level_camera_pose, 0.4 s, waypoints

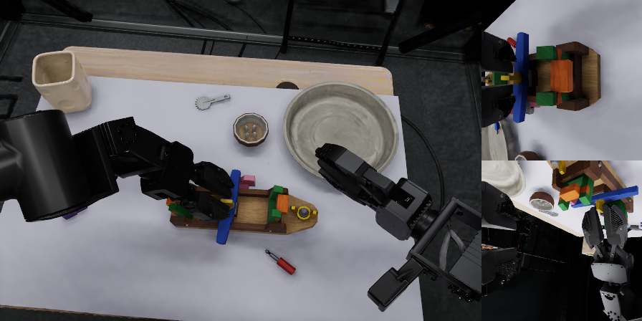R 131 557 251, -70 24 67, -26 -96 7, 26. L -29 657 218, 62 78 -8, 14 0 99, 17. Camera 759, 0 91 41, 100 0 0
R533639313430524567474404507026 L493664304562578492514500599017

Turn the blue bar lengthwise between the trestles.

R533639313430524567474404507025 L489655305557582497496507600018
